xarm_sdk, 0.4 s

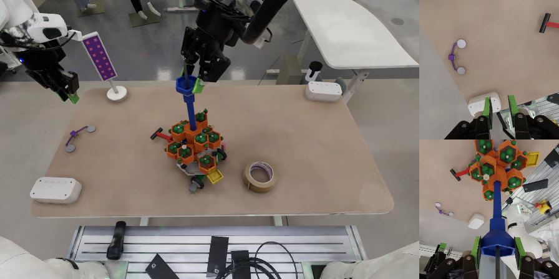R 377 48 383, -25 42 -87, -85 -53 0, 51. L 435 403 283, 0 0 -100, -27 -96 0, 28. Camera -10 -1 721, 56 2 -83, 0 -100 -2
right.set_servo_cartesian([377.1, 47.6, 383.4, -179.8, 29.3, -58.2])
right.set_gripper_position(496)
left.set_servo_cartesian([434.9, 403.4, 283.0, 179.8, 0.1, -15.5])
left.set_gripper_position(275)

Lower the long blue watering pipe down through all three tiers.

right.set_servo_cartesian([377.1, 47.7, 371.4, -179.7, 29.4, -58.3])
right.set_gripper_position(108)
left.set_servo_cartesian([434.9, 403.2, 283.1, 179.8, 0.1, -15.5])
left.set_gripper_position(277)
